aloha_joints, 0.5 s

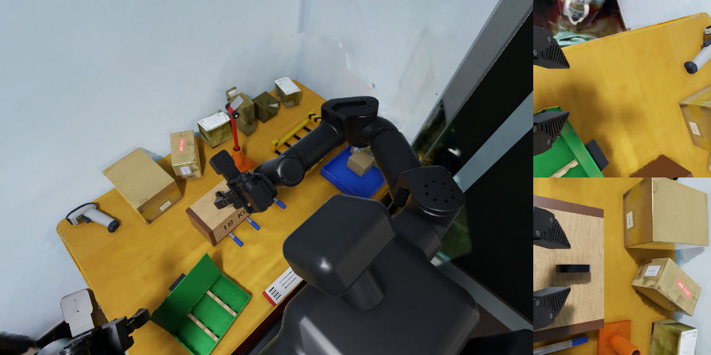R joints -84 -39 92 -126 -132 1 -84, 454 -43 203, 57 3 -82, 5 -100 0, 47. L joints -81 107 -66 -133 119 68 22, 334 352 221, 40 -14 -91, -34 -94 0, 52. Camera 21 188 1002, 41 -38 -83, -68 -73 0
[-1.415, 1.869, -1.153, -2.319, 2.085, 1.189, 0.379, 0.49, -1.469, -0.679, 1.609, -2.201, -2.298, 0.017, -1.473, 0.44]

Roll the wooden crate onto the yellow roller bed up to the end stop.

[-1.415, 1.869, -1.153, -2.319, 2.085, 1.189, 0.379, 0.49, -1.478, -0.661, 1.676, -2.134, -2.272, 0.006, -1.399, 0.45]
